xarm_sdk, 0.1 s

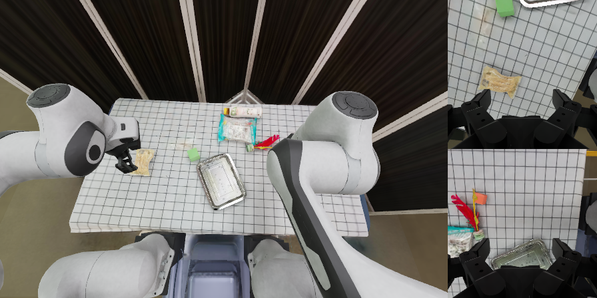R 327 -254 300, 0 -2 -100, -100 0 0, 85. L 338 287 275, 0 1 -100, -95 -30 0, 85. Camera 141 -39 854, 39 1 -92, 4 -100 1
right.set_servo_cartesian([326.9, -253.7, 299.6, -179.9, -0.9, -90.2])
right.set_gripper_position(849)
left.set_servo_cartesian([337.6, 286.8, 274.8, 180.0, 0.5, -72.4])
left.set_gripper_position(849)

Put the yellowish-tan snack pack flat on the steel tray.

left.set_servo_cartesian([359.7, 322.7, 211.8, 179.6, 0.6, -45.5])
